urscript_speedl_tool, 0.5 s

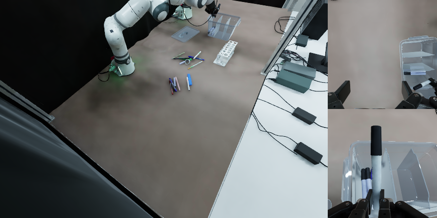R 421 673 1457, 47 83 30, 75 -20 -63, 15. L 670 384 1560, 3 100 6, -61 7 -79, 88. Camera 862, -5 83 55, 100 6 0

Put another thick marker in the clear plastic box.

speedl(in_tool([0.000, 0.001, -0.001, 0.00, 0.00, 0.00]), a=5) # right
rq_move(255) # right
speedl(in_tool([0.000, 0.000, 0.000, 0.00, 0.00, 0.00]), a=5) # left
rq_move(0) # left
